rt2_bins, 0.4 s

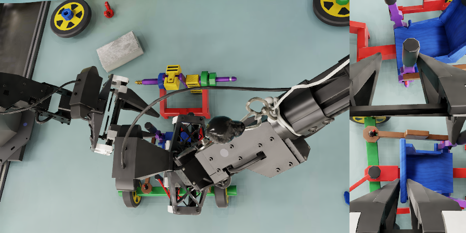R -113 -24 117, 14 52 -84, 99 0 17, 6. L -25 44 93, -4 -83 -55, -100 6 -1, 35. Camera -244 -205 707, 34 29 -89, 10 -96 -27

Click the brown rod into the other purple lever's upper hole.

0 128 128 128 128 128 128 185 128 129 129 128 128 130 125
